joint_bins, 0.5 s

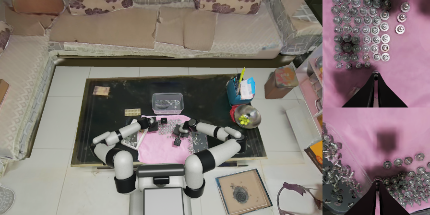R joints -63 57 -87 -109 -36 -12 -57, 339 -160 74, 1 -1 -100, 42 91 0, 4. L joints -38 37 -61 -113 0 54 -47, 403 9 72, 4 -34 -94, -100 -6 -2, 4. Camera -140 14 1345, 49 -3 -87, -5 -100 1

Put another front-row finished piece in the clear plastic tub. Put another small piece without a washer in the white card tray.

128 128 129 128 128 130 128 0 128 129 127 127 127 127 128 0
